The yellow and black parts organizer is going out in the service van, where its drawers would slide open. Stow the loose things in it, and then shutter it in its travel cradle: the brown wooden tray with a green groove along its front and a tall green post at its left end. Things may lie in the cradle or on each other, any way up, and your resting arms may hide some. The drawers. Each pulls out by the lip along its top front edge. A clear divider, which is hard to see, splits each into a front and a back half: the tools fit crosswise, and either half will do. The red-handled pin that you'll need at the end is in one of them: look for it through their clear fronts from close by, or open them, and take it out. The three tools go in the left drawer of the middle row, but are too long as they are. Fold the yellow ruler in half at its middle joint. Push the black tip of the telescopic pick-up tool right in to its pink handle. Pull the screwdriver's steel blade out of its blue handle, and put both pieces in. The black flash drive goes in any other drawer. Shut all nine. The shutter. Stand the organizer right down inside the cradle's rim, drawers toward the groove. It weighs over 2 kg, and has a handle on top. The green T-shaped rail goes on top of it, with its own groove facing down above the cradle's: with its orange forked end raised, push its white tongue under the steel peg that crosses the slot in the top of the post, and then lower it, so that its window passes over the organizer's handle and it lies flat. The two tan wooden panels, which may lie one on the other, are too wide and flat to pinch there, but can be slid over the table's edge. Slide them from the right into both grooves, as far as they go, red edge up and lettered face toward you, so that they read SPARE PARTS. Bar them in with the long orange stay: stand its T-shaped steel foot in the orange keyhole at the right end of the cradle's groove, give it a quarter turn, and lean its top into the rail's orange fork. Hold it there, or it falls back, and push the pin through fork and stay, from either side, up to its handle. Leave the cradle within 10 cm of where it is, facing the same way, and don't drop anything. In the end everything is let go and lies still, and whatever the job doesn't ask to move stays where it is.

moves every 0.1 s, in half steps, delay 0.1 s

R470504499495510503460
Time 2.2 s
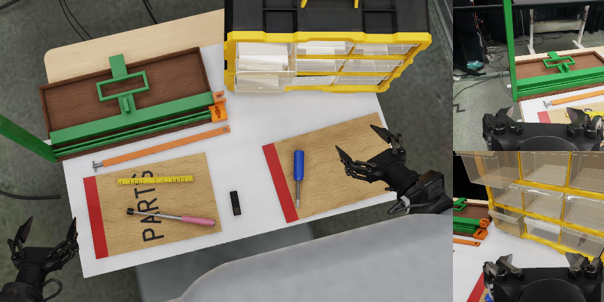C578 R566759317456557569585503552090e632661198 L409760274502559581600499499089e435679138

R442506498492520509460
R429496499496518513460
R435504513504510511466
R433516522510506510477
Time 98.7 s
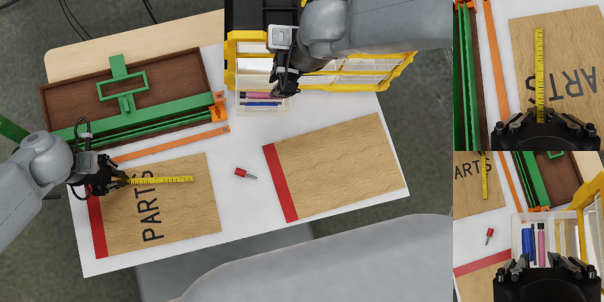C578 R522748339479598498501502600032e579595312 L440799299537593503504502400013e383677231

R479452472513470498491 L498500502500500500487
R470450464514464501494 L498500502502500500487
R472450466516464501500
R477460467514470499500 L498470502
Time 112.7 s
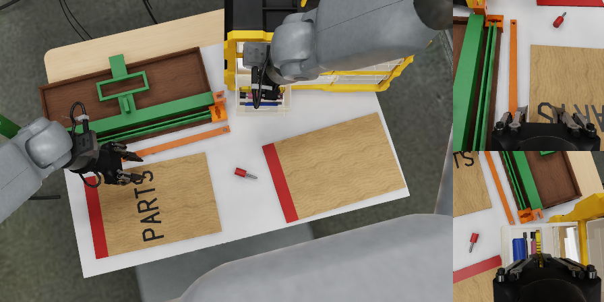C578 R516757341485598509503491600007e569602317 L449794305550586504521492403042e384669244

R498508502
hold
hold
hold
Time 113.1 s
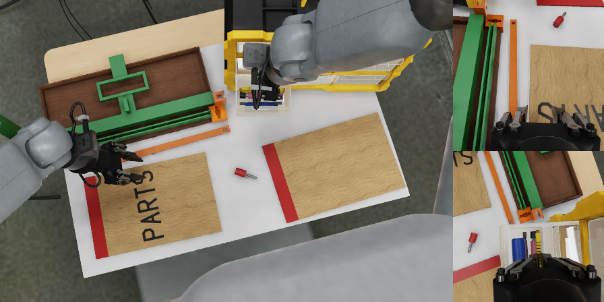C578 R516759342485598509503491600007e569603318 L449794305550586504521492403042e384669244

hold
R498500502500498500514 L498510500
R498500502500498500510 L498520500
R500500500500500500507 L500526498
L502528498
R501474496 L500522498
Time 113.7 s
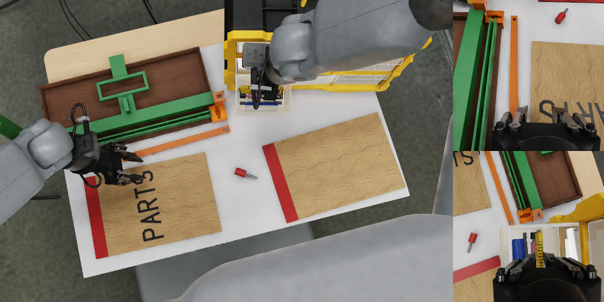C578 R516759342485598509502491600016e569602317 L449797306550586504522492403042e385671245

R499448492 L500516498
R499430492 L503508492
R499428492 L506504487
R511446472509500504500 L507502473
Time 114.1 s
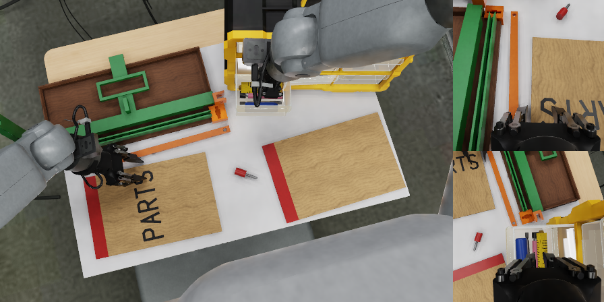C578 R516749340485599509502491600016e571596314 L449799305550586504522492403042e386672245

R523464449517500507500 L506502465
R532478426515500507500 L509502461
R527484428521500508500 L514502454
R523490427528498511500 L516504446
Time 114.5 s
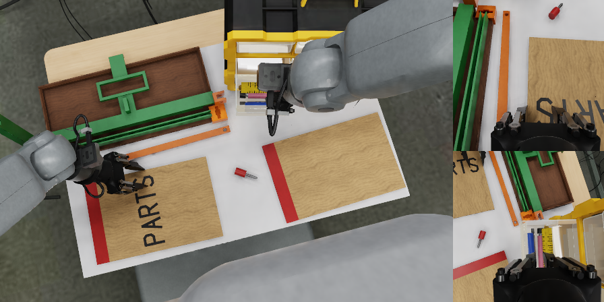C578 R520742332481596522502478597016e579591310 L450799300550587505522493403042e384671242

R519508426526494513500 L517504442
R514526431524494513500 L517502442
R505542452524492513500e481600547 L516502444e490506464
R498556457522490512500e473622550 L517502442e490506464
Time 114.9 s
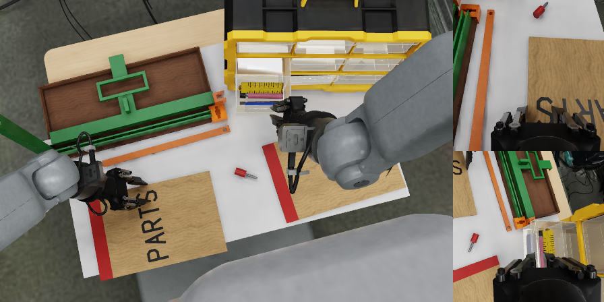C578 R521742324470585544502455589016e582601313 L452799291550587505522493403042e381670237

R492570478521490510500 L512490466
R483580493516490511500 L506478487
R486564501513492508500 L502478502
R497536526 L499484518503512505486
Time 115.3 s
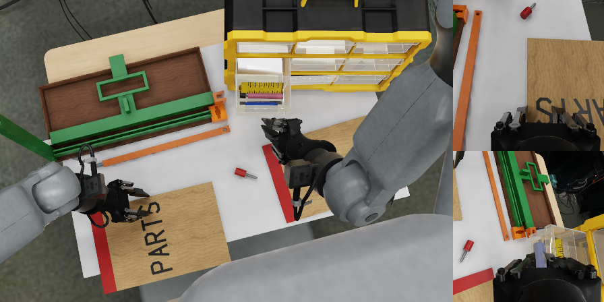C578 R518753322459573554501441581016e577623321 L453797285550587504521492403042e380670233

R500512555 L495488528506522511486
R500496567 L498488532506522509490
R503492572 L497488530507522507500
R504494578 L492490531508524510500
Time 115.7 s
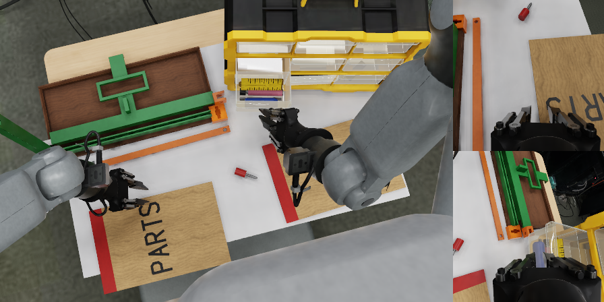C578 R517757329457573553500441581016e577624321 L452795290545589502511496401030e380668236

R505494574 L495490530508522510500
R505494574 L497490528506522509500
R505496576 L495490530508526510500e510500522
R505494572 L496490532509522508500e509502518
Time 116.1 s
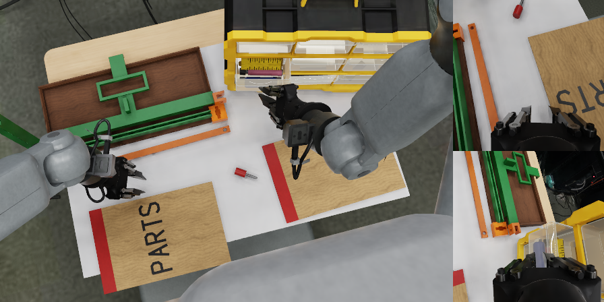C578 R517757342457573553499441581016e577619320 L450793297538593500491503400030e382666243

R505492554 L496490534508522510500
R503494537 L493488539510530514500
R501496527 L491484547512534514500
R502496521 L490486545512534514500
